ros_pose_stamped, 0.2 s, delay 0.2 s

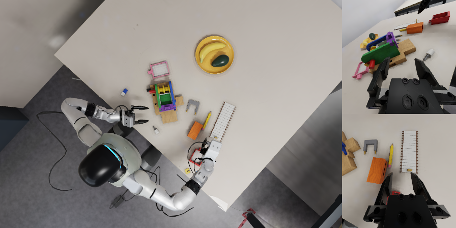R 344 -261 72, 64 33 -69, 44 -90 -2, 45. L 214 52 65, 72 -64 -26, -68 -60 -41, 61. Camera 266 -65 1327, 3 3 -100, 71 -70 0
right_pose: {position: {x: 0.3439, y: -0.2606, z: 0.0724}, orientation: {x: -0.897, y: -0.201, z: -0.381, w: 0.099}}
right_gripper: {position: 0.0449}
left_pose: {position: {x: 0.2138, y: 0.0517, z: 0.0649}, orientation: {x: 0.665, y: -0.437, z: 0.600, w: 0.086}}
left_gripper: {position: 0.0608}

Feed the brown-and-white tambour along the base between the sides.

right_pose: {position: {x: 0.3521, y: -0.2789, z: 0.0624}, orientation: {x: -0.907, y: -0.176, z: -0.375, w: 0.080}}
right_gripper: {position: 0.0453}
left_pose: {position: {x: 0.2101, y: 0.0488, z: 0.0643}, orientation: {x: 0.665, y: -0.435, z: 0.600, w: 0.094}}
left_gripper: {position: 0.0599}
